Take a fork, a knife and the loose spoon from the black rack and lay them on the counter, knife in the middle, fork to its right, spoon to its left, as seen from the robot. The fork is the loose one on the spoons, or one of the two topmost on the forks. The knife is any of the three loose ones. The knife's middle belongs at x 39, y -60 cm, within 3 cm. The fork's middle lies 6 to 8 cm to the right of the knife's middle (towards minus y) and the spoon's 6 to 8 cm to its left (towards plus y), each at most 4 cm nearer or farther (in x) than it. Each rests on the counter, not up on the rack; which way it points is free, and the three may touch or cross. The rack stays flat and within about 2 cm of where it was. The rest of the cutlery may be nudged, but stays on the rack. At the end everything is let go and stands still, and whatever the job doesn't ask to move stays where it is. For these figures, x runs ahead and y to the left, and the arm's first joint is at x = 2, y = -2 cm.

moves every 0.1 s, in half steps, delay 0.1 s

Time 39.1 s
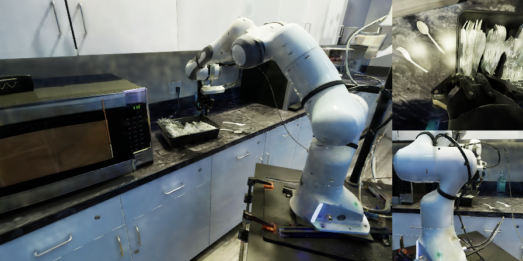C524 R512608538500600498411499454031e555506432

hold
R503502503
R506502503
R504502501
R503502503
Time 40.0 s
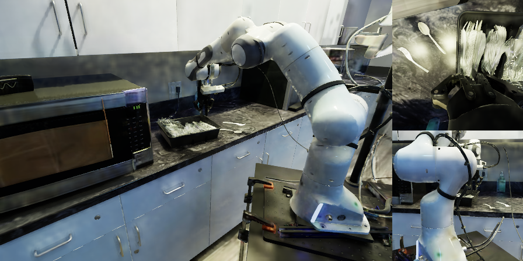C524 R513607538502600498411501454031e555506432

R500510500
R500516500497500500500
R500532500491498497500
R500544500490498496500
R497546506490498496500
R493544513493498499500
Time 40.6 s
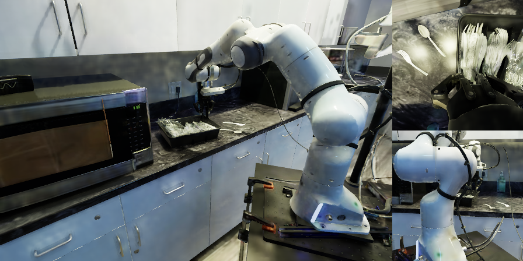C524 R514612536504600494411501454031e554508433

R490536516
R490530516
R492524514
R494522514
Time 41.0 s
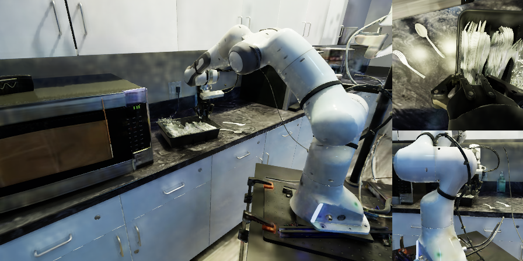C524 R514616536506600493411502454031e553511435

R494522514
R493520516
R495520517
R493518518
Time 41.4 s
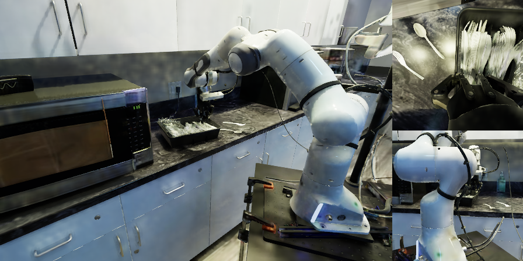C524 R514618535506599492411502453031e553512435

R493516518
R492514520
R492512520
R492510520
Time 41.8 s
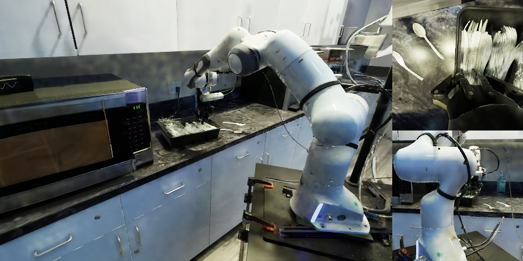C524 R514619535506599492412502453031e553513435

R492510520
R492510520
R493510518
R494508514
R496506510
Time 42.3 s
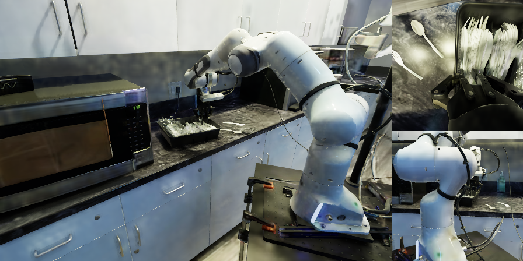C524 R513619537505600492411500454030e553514436

R499506504
R499506501
R500506500
R501504499
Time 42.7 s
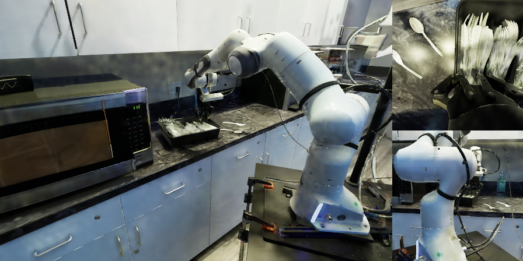C524 R513619538504600492411500454030e554515437

R500504497
R500504497
R500504497
R500504497
R500504497
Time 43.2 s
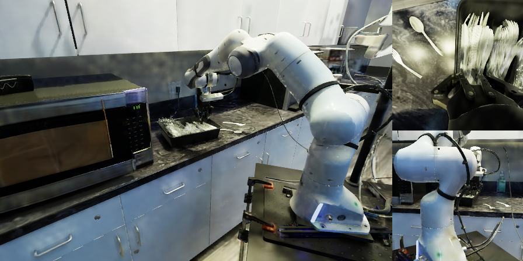C524 R513619538504600492411500454030e554515437

R500504497
R500504497
R500504497499500499469
R500504497499500499469
R500504497499500499471
R496506493499500499481
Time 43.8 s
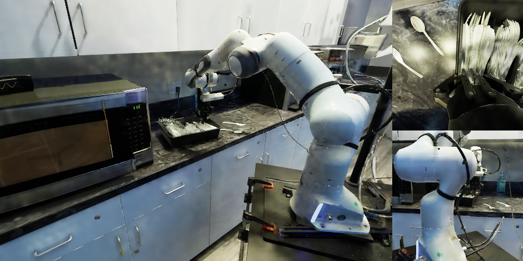C524 R514619539504600493411500454014e554515437

R493506490499500499491
R491506489
R491506489
R491506489
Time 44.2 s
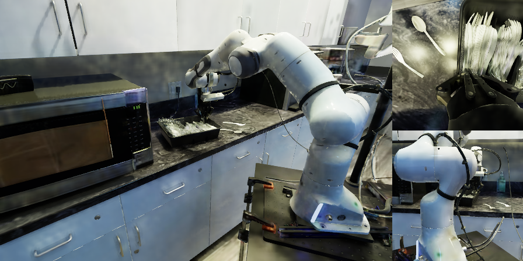C524 R514619539504600493412500453004e554514437

R491506489
R491506489
R491504489
R491504489
R491498489
R491492489
R491472489
R491452489501500501496
R491424489506500503496
R491398489511500506496
R494394483509500506496
R500406475506502503496
R507432470
